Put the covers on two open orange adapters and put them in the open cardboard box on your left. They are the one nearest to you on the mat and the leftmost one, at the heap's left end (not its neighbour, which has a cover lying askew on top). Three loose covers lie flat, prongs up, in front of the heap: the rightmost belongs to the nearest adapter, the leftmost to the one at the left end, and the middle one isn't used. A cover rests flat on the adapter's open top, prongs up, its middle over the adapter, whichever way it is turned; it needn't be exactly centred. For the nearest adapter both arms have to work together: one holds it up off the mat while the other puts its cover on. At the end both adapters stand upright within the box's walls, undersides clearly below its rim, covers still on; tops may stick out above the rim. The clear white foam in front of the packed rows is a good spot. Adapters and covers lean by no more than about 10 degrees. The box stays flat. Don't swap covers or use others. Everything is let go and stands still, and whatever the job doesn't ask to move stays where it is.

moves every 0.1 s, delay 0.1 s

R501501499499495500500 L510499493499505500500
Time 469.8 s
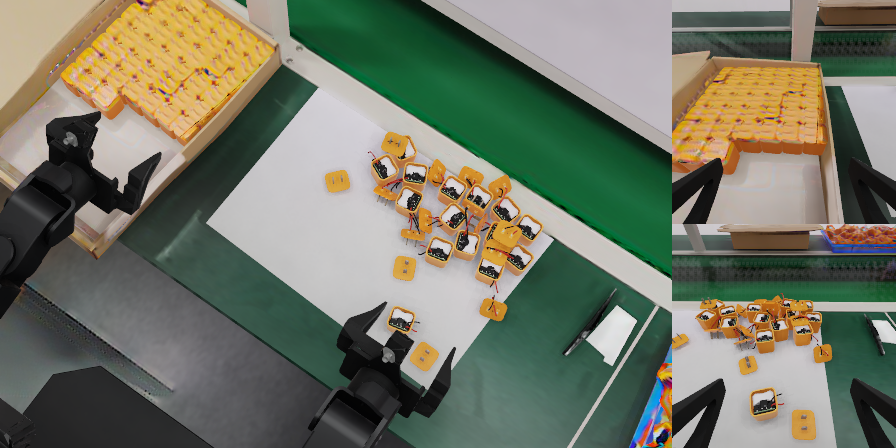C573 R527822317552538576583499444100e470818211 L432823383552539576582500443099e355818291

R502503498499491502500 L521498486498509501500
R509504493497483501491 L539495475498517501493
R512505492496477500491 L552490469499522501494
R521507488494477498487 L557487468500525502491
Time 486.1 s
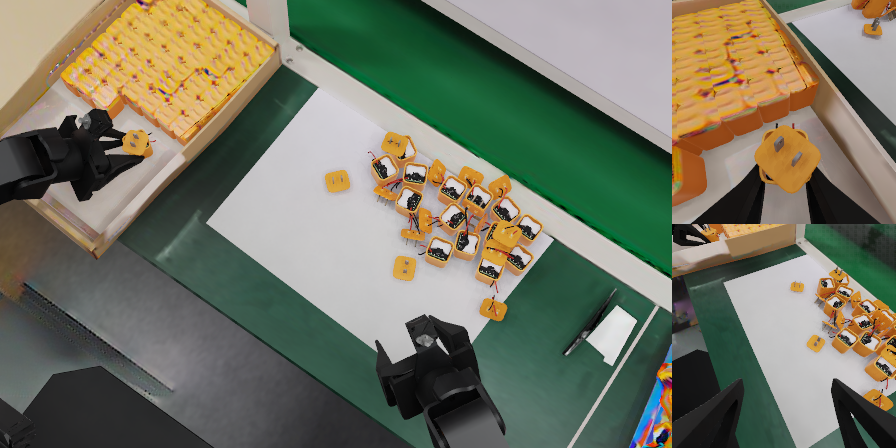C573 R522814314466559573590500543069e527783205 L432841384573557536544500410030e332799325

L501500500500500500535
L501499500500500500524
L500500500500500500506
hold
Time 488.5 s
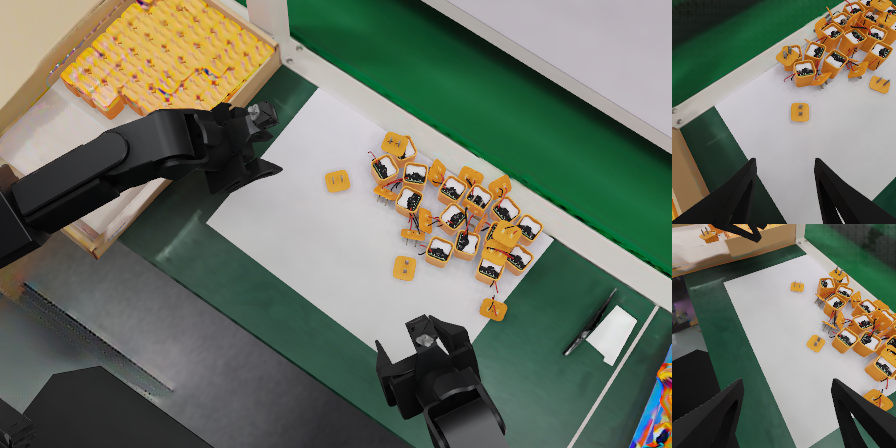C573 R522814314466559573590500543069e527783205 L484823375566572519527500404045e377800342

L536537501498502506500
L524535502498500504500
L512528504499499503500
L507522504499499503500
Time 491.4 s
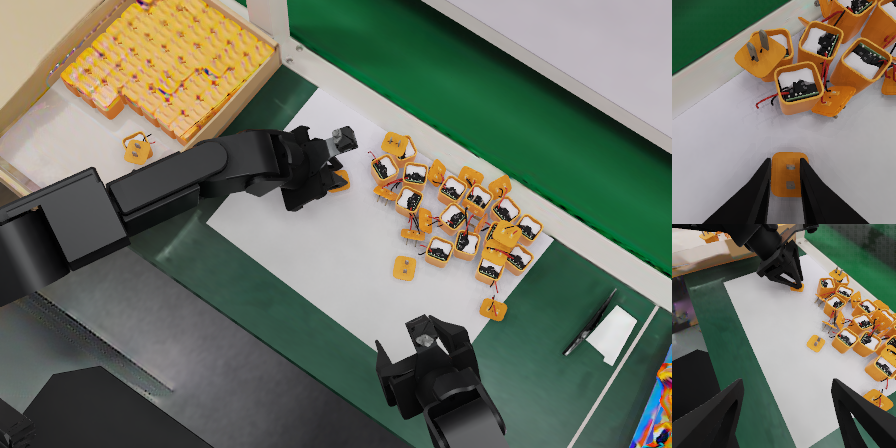C573 R522814314466559573590500543069e527783205 L504846376563576516525499403022e401795342

L500504497
L500504497501501502495
L500503497501501502495
L501502498500501501492
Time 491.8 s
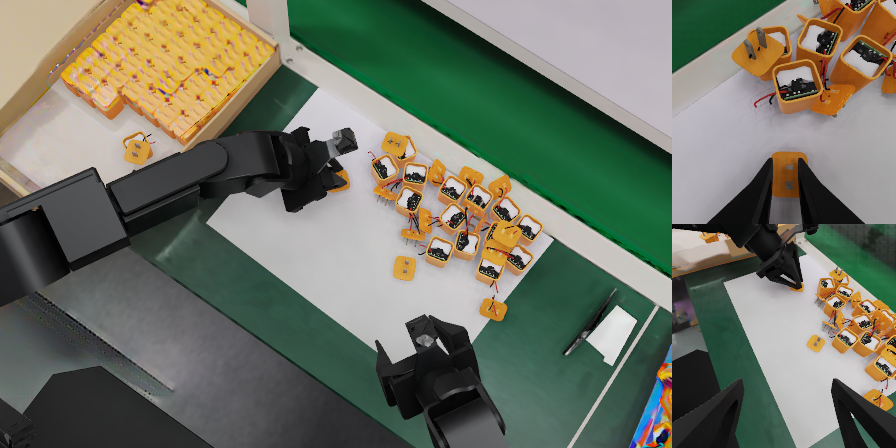C573 R522814314466559573590500543069e527783205 L503847376563576515525500403017e401795342

L501501499500500500493
L500501499500500500494
L500500498500500500495
L500500498500500500495
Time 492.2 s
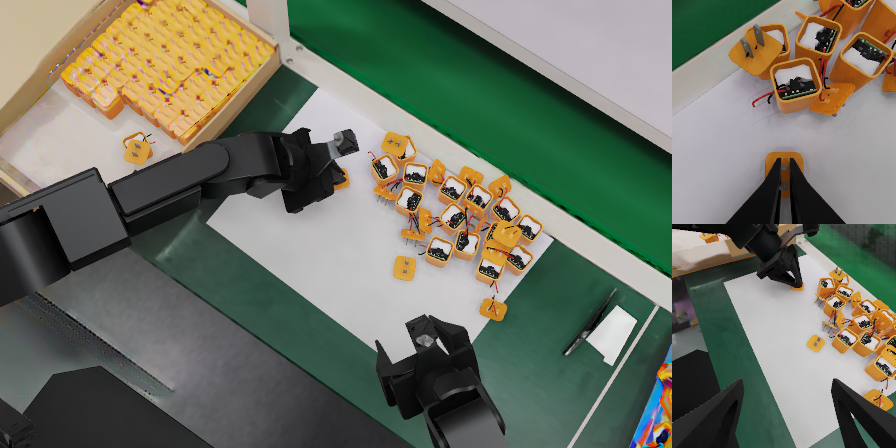C573 R522814314466559573590500543069e527783205 L504847376562577515524500403006e402795342

hold
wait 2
L500489500500500500506
L500480500
L507467500500494498500
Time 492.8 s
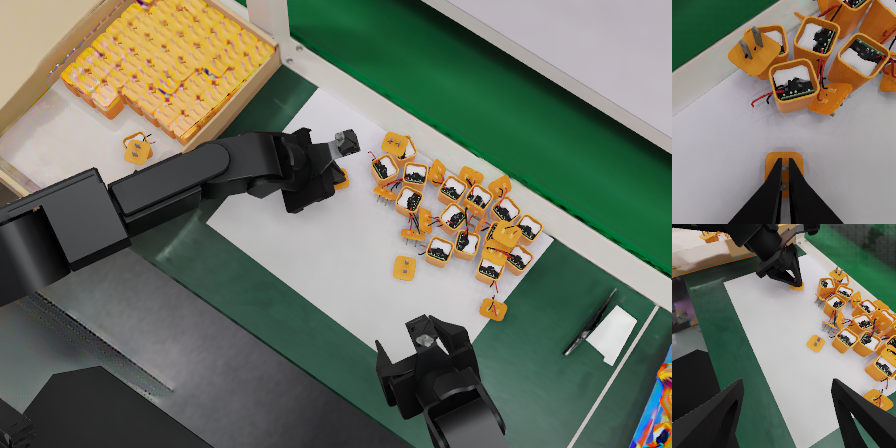C573 R522814314466559573590500543069e527783205 L504845375561578515524501403005e402795342

L510462502500487498500
L517471496500483497500
L522484488499481497500
L518498486497484498500
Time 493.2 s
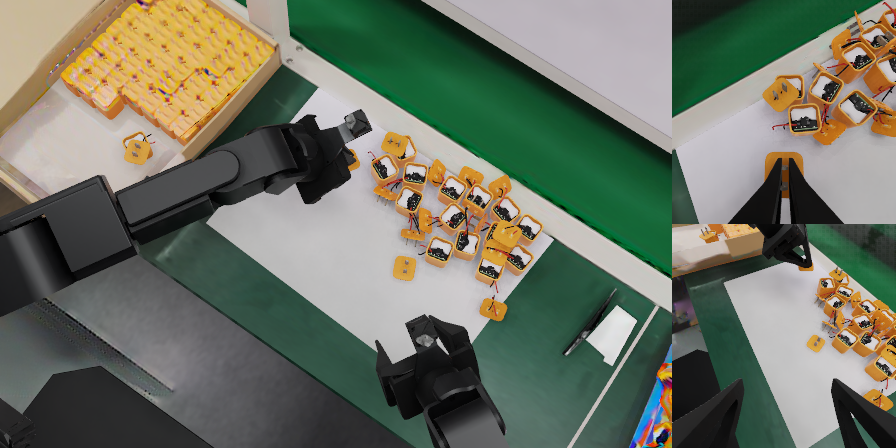C573 R522814314466559573590500543069e527783205 L508833377557576530543503410005e405795340

L511503492497488499500
L504508504498491501500e512494499
L503512508499493501500e511490504
L503512508500497502500
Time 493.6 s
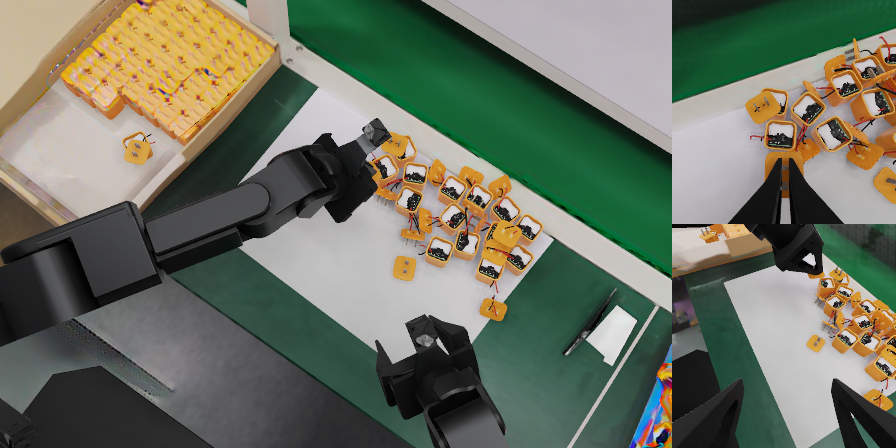C573 R522814314466559573590500543069e527783205 L514833373554576537557500418005e413796334

L505506508
L504503504
L501503502
L499503501
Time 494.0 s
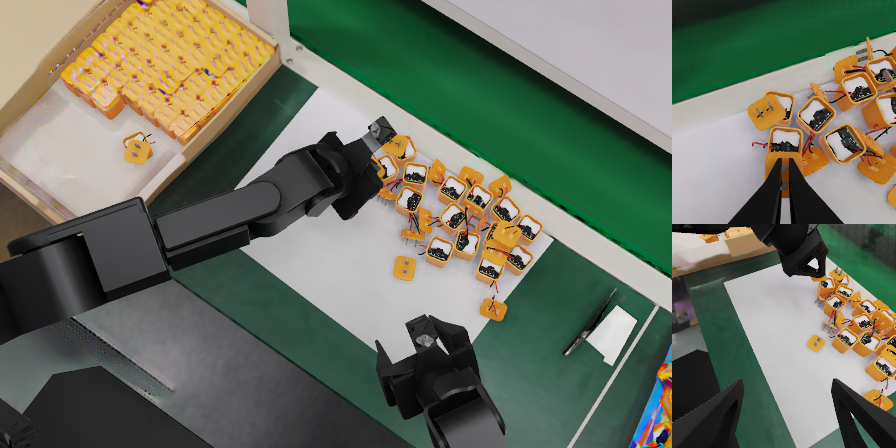C573 R522814314466559573590500543069e527783205 L515835375552576538558501418005e415794335

L499502501
L499502501
L499501501
L499501502
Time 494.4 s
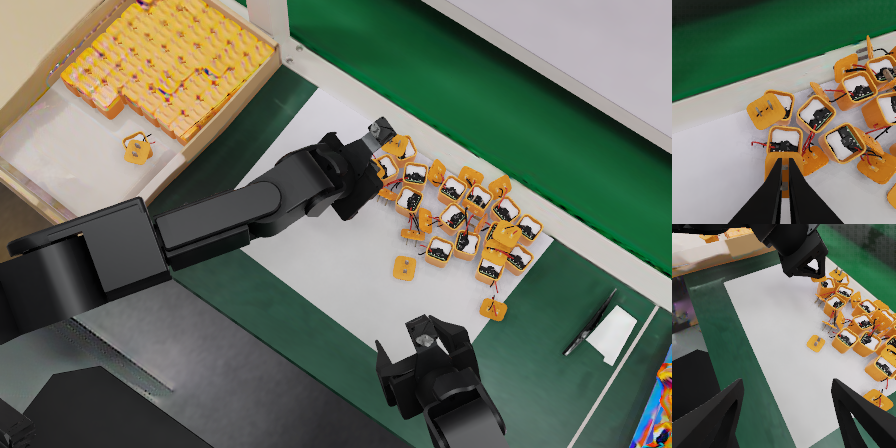C573 R522814314466559573590500543069e527783205 L515835375552576538558501418005e415794335

L499500502
L499500502
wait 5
L506502504
L511503508
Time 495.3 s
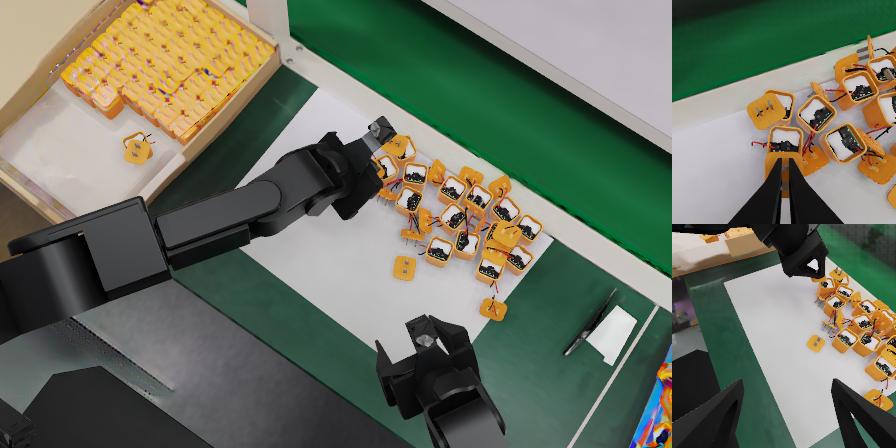C573 R522814314466559573590500543069e527783205 L515836375552576538558500418005e416793335

L513504507
L512505504
L506510500
L500512500e506492503
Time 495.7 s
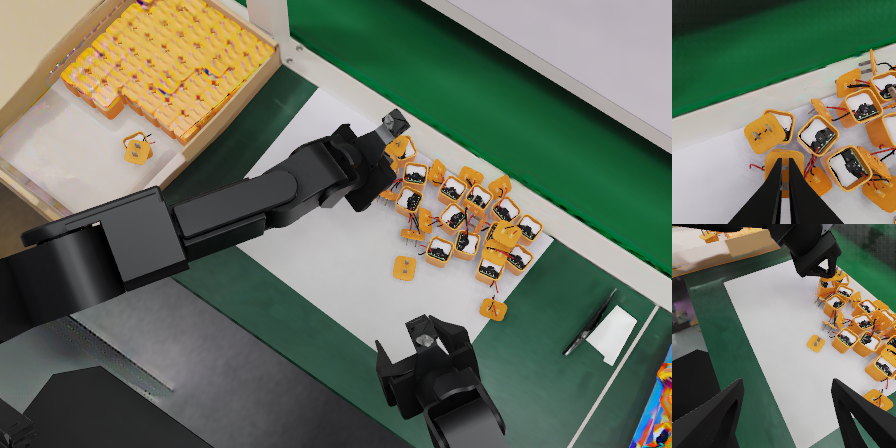C573 R522814314466559573590500543069e527783205 L520836378553576538557501418005e421788337

L499508499e503495503
L498502503502500502500
L496502504
L497503503
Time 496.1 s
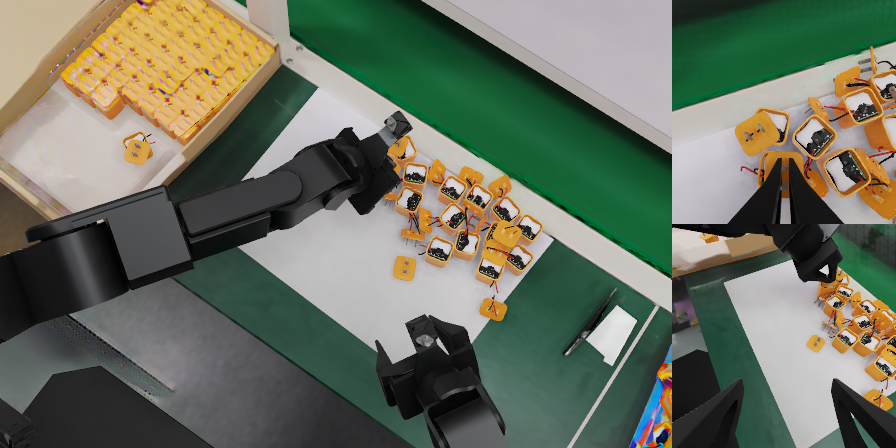C573 R522814314466559573590500543069e527783205 L520838377553576537558498419005e422787337

L497502503
L498501503
L498501502
L498501502
L498501502
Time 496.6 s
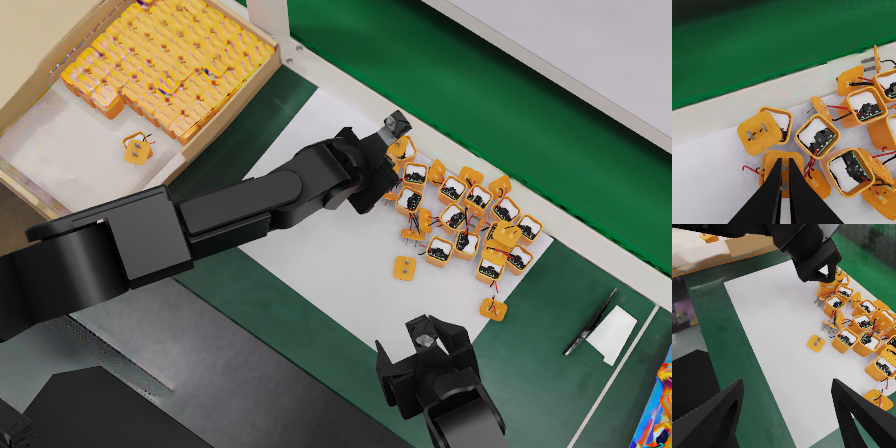C573 R522814314466559573590500543069e527783205 L520838378553577537559499419005e422787337

L498501501
L499501501
L499501501
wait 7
L499500501
L499500501500500501540
L499500501500500500540
L500499501501500500537
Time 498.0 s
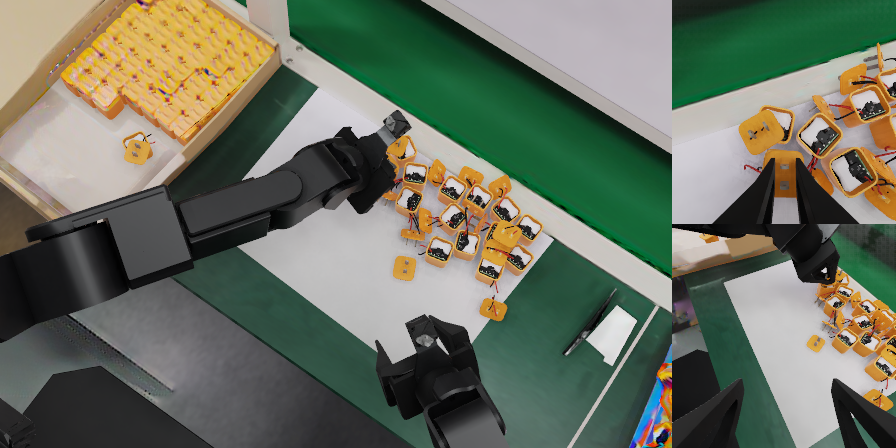C573 R522814314466559573590500543069e527783205 L520839378552577537559499419025e422787337

L500498501500500500517
L500499500500500500506
hold
hold
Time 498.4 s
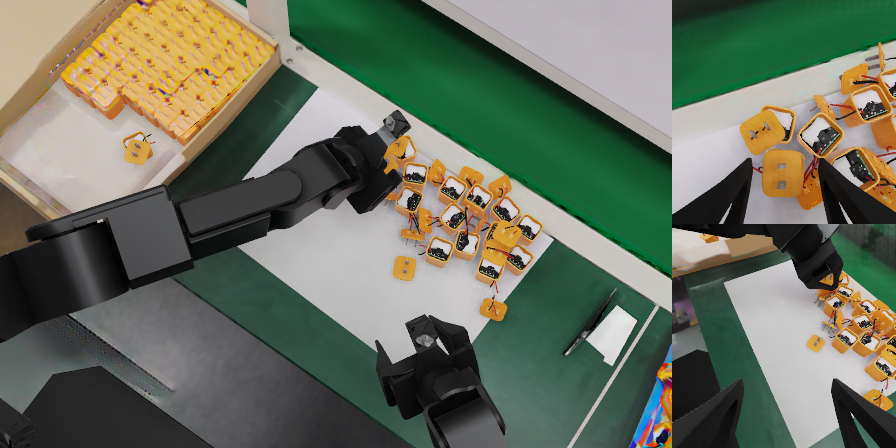C573 R522814314466559573590500543069e527783205 L520839378552577537559500419051e422787337

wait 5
L498502502
L497505502500501500500
L496509502
L496513502
L494516501
L494515501
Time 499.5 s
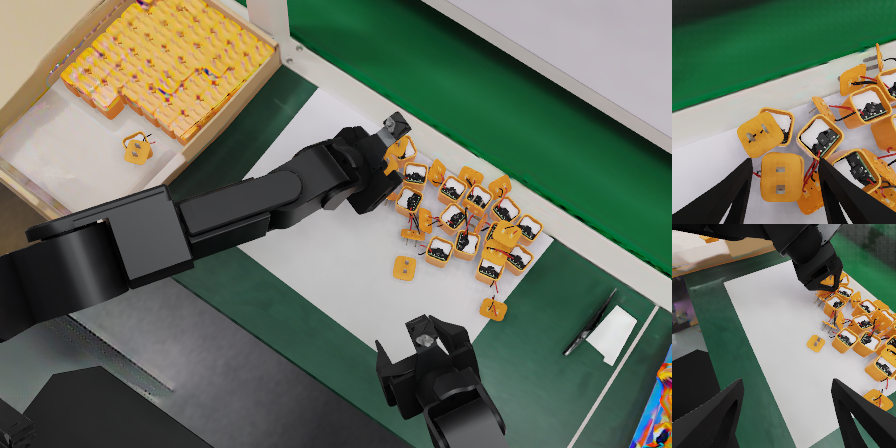C573 R522814314466559573590500543069e527783205 L520840378553576538558500418051e422787337

L497509499499500501495
L498507497499500501495
L500504497499500500492e501496503
L500504497499500500492e501496503
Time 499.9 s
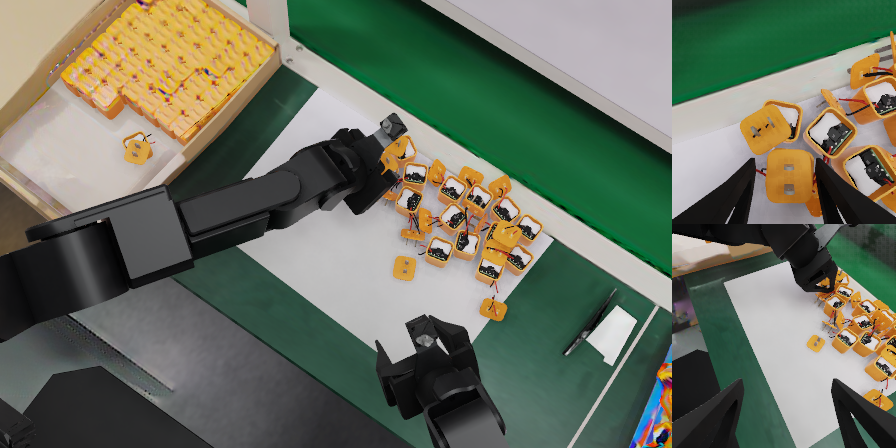C573 R522814314466559573590500543069e527783205 L519842378553577537558499419045e423787337

L498503502502501502492
L498501503501500501492
L497502504501499501492
L497502503500499501492
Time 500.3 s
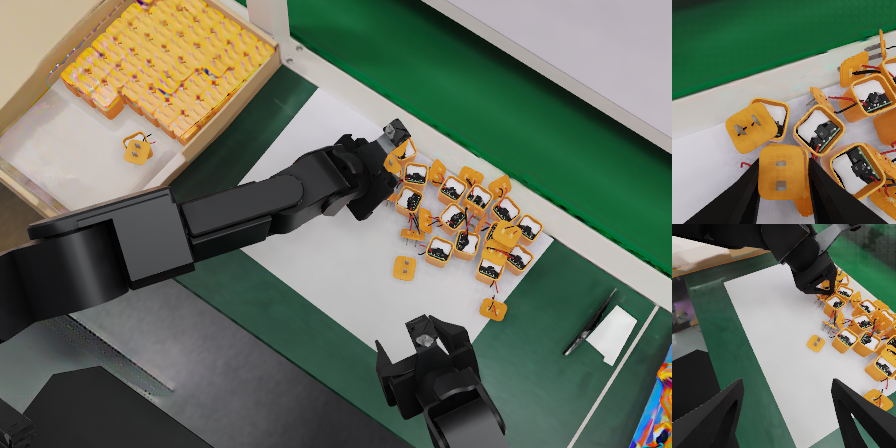C573 R522814314466559573590500543069e527783205 L520843377553577536558499418035e423786337

L499502501500500501495
L499502501500500500495
L498496500500500500506
L497491499
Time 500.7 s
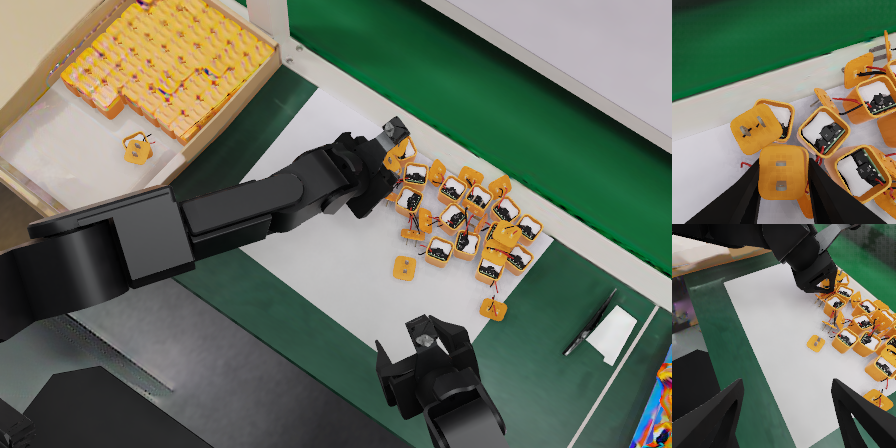C573 R522814314466559573590500543069e527783205 L520843377552577537558499419034e423786338

L497484499
L493482504
L480480509
L469478511
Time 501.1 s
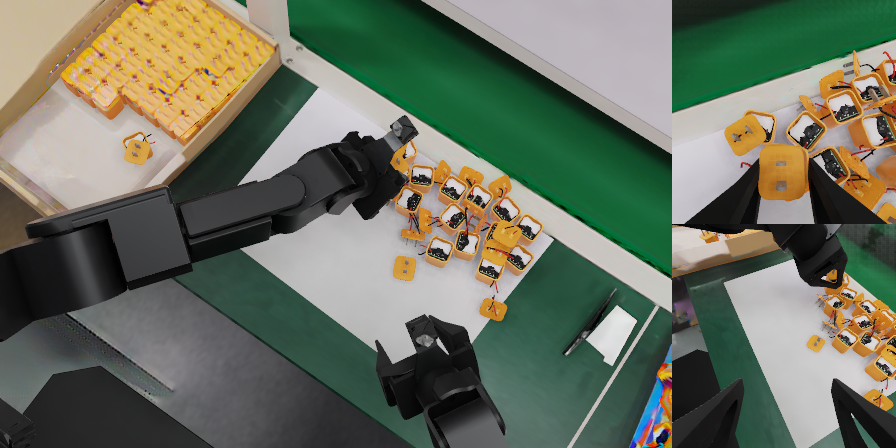C573 R522814314466559573590500543069e527783205 L521835375554577535557498418034e421786338

L471477512e466507518
L477477509e473502517
L486486505
L492493505
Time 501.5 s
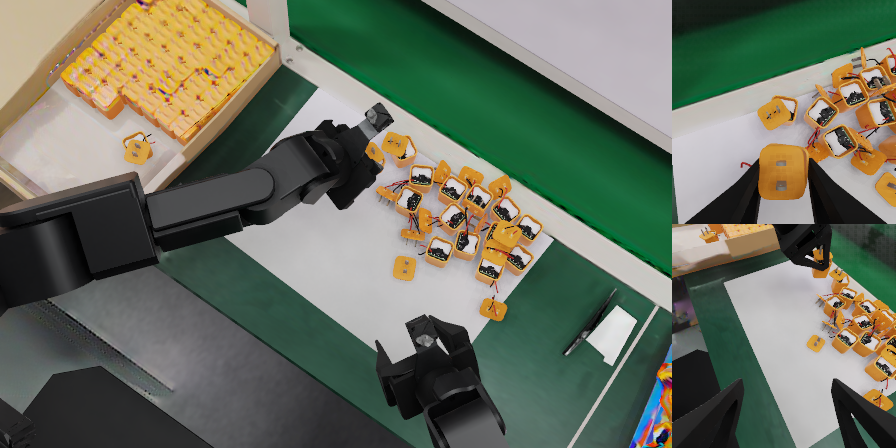C573 R522814314466559573590500543069e527783205 L514828376553577536558499418034e413789342

L493500506
L492503507
L492503507
L494503505
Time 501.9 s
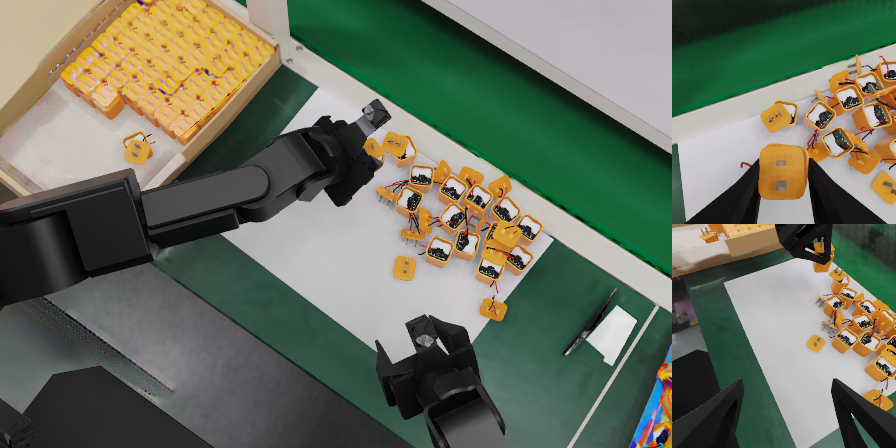C573 R522814314466559573590500543069e527783205 L513826377553576537557499418034e412789343

L497502501
hold
hold
hold
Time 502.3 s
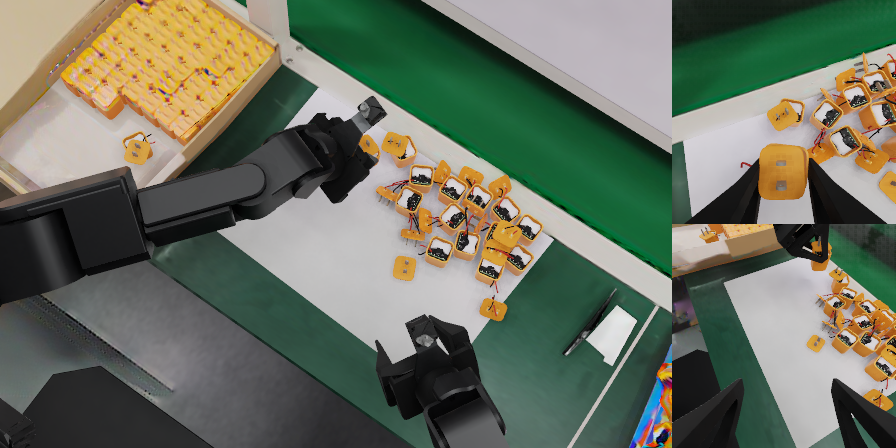C573 R522814314466559573590500543069e527783205 L512826378553576537558500418034e410789344

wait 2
L489496501
L477493503
L456487507501498500500
L442483510501497500500
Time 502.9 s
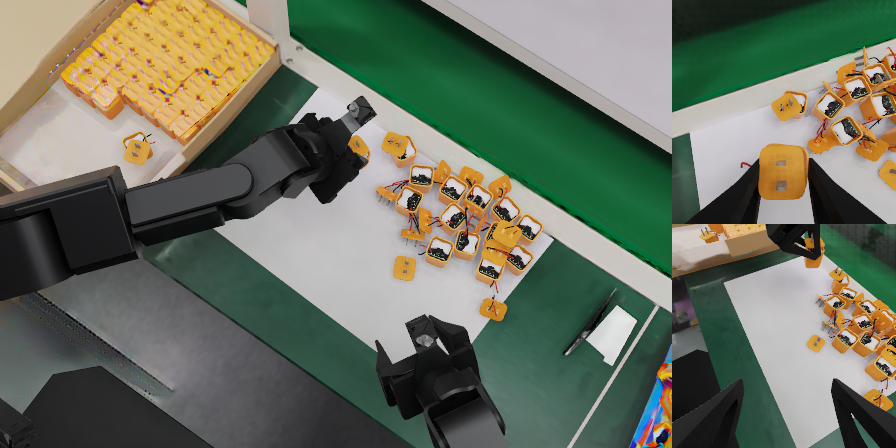C573 R522814314466559573590500543069e527783205 L506825377552577536558499418034e404791345

L437477509502498498500
L437474509502498497500
L436475509502498497500
L435479510502498497500
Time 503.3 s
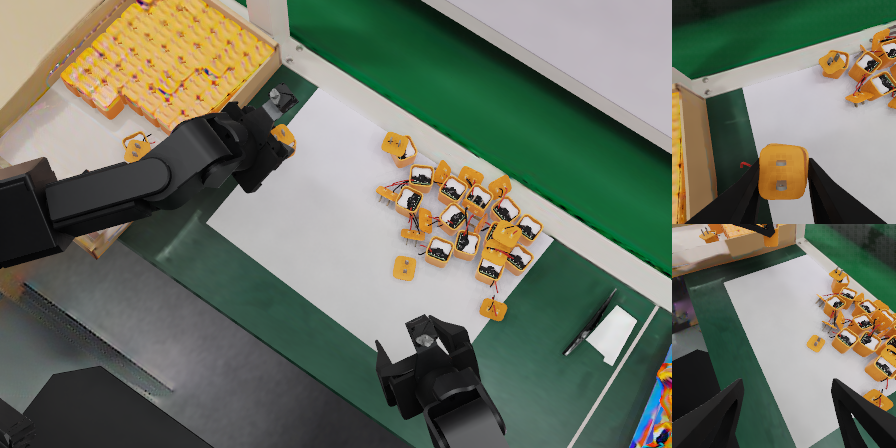C573 R522814314466559573590500543069e527783205 L481821380550578538560501420034e381795348

L433485509501497498500
L432488509501497498500e437500489
L433490509501497498500e436497485
L431493509500497498500
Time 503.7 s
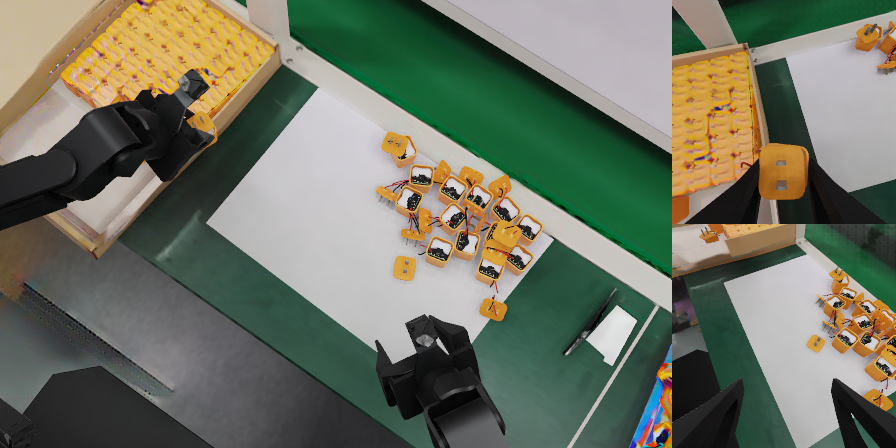C573 R522814314466559573590500543069e527783205 L454817382550577540562500422034e356794346

L431495511501497499500
L429494514502496500500
L438502511502497500500
L445509509502497500500
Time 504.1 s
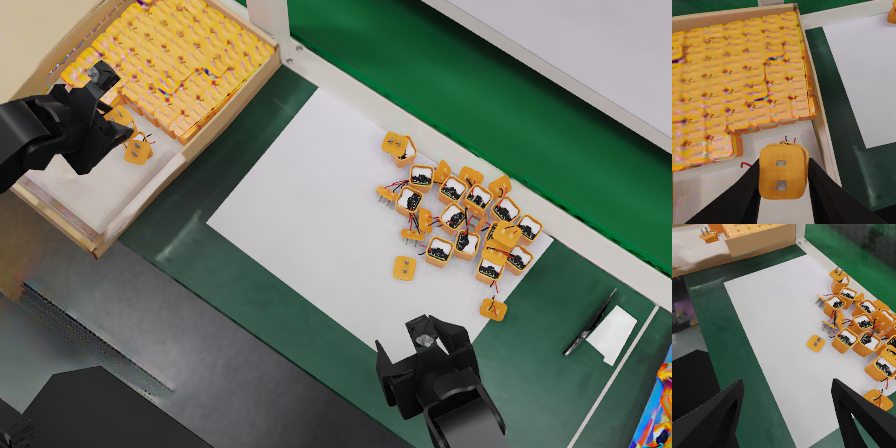C573 R522814314466559573590500543069e527783205 L425818386549577542565500424034e331788339

L465525506
L480534505
L491536506
L496536504e507515489
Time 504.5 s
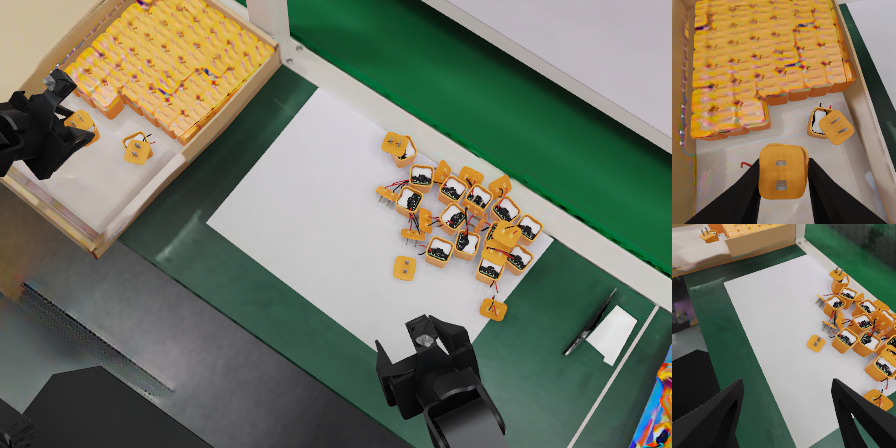C573 R522814314466559573590500543069e527783205 L416826387549576543565500424034e321784335

L501529500e508516490
L505522497497498499500
L512516494498499497500
L515515494498500496500
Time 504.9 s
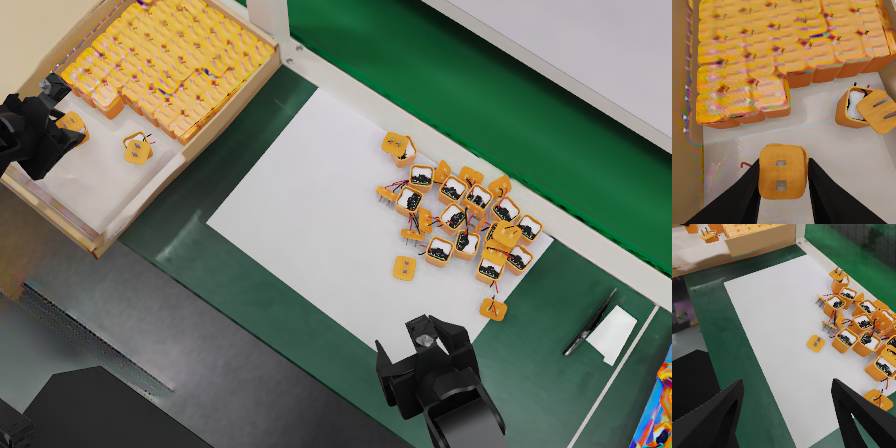C573 R522814314466559573590500543069e527783205 L411834390545577544566504425034e321785334

L514513492497500497500
L513511492497499497500
L515508491498499497500
L515508491497500497500
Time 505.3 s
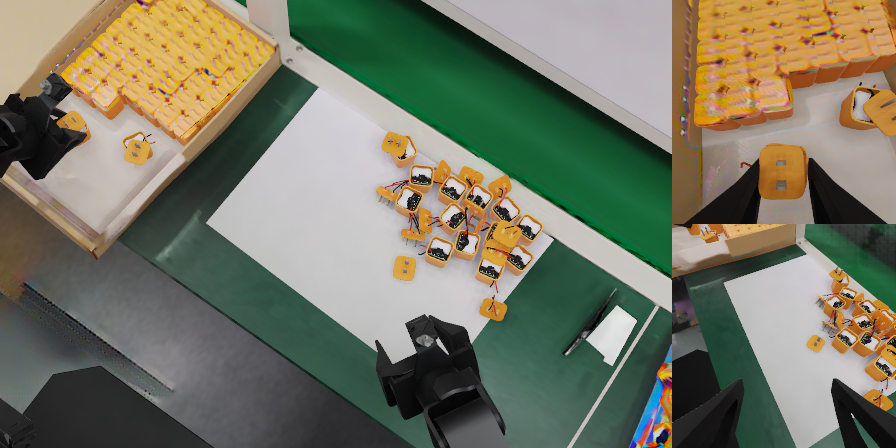C573 R522814314466559573590500543069e527783205 L411835390546577545566504425034e321785333

L516508490497500496500
L515508490497500496500
L511506493498500498500
L504503497
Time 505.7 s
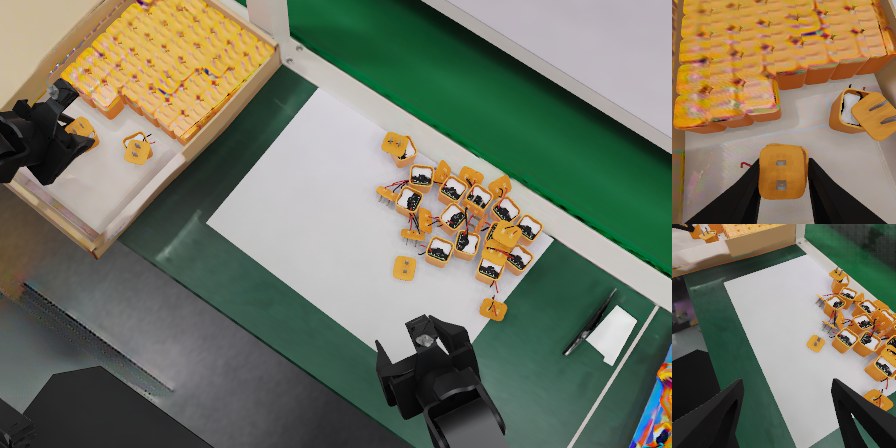C573 R522814314466559573590500543069e527783205 L414837388548577543566501425034e323788332

hold
L502500499
hold
hold
hold
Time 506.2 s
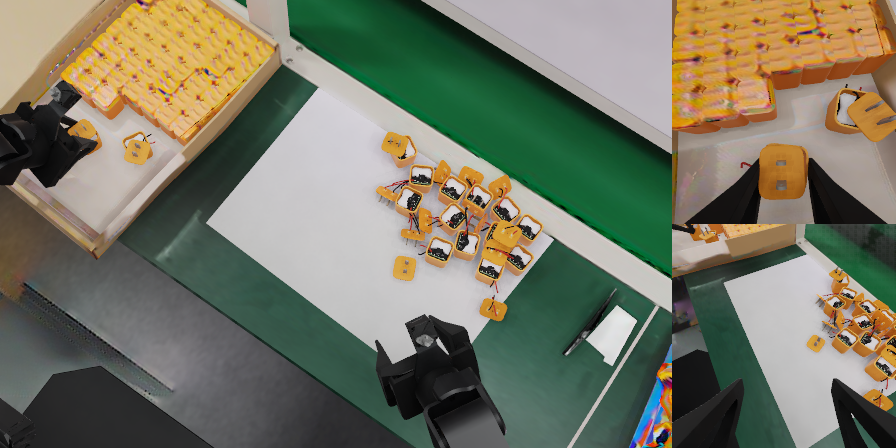C573 R522814314466559573590500543069e527783205 L415837388548577543566501425034e323788332

hold
L501502500
L501504500
L500504500500500500531
L500503500500500500531
L500502500500500500521
hold
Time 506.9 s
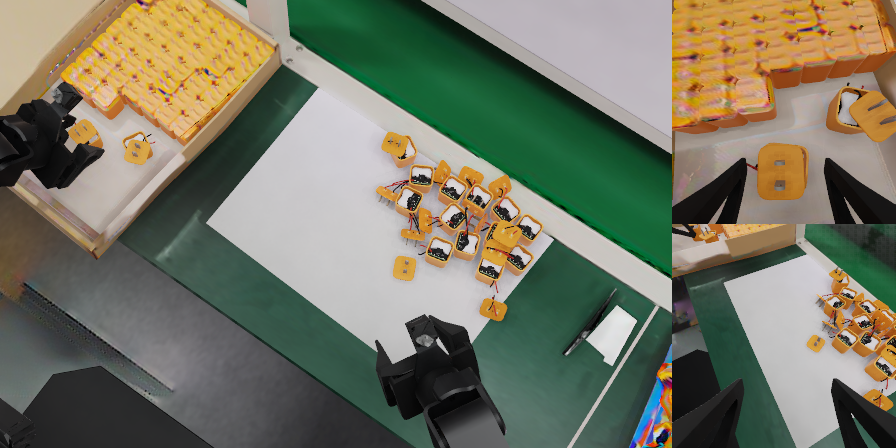C573 R522814314466559573590500543069e527783205 L415838388548577543567501425062e324789332

hold
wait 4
L499493499
L498486498
L498470498500502499500
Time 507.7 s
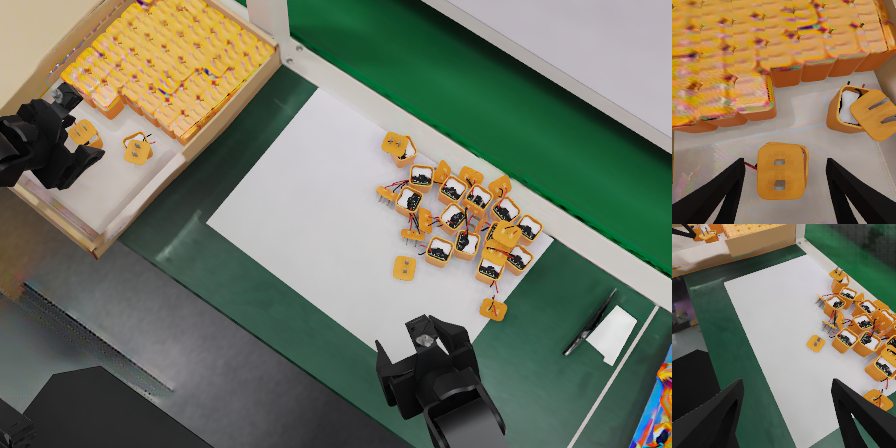C573 R522814314466559573590500543069e527783205 L415838387547577543567500425063e323789332

L498458498501504499500
L501460503502514500496
L503467507503524502500
L498473518505525506492
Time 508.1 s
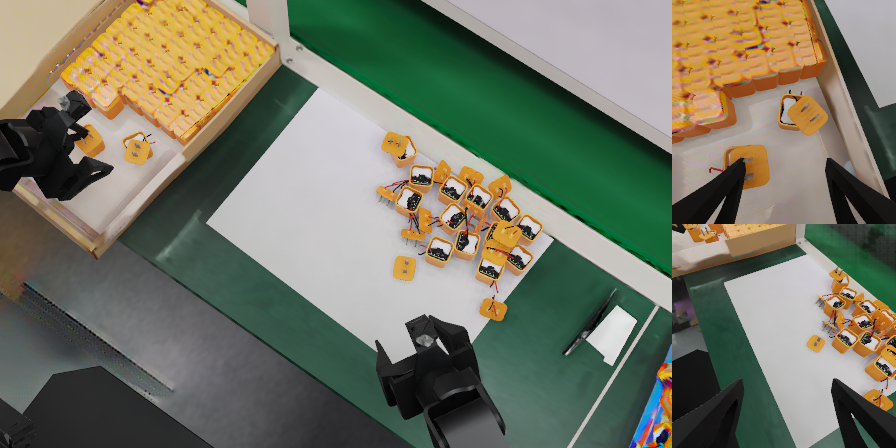C573 R522814314466559573590500543069e527783205 L421829379557577530553494415061e323787334

L497481519504525507495
L498490514503525506492
L496494514503524507495
L495498515503522507493
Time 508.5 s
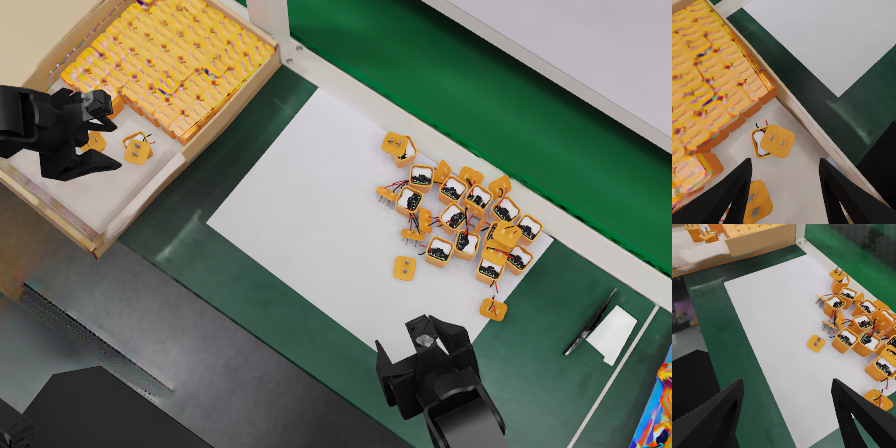C573 R522814314466559573590500543069e527783205 L429824378563578506513497401051e327779345

L496500516502521506500
L496502514502516505500
L499502512501512504500
L505504505501508502500
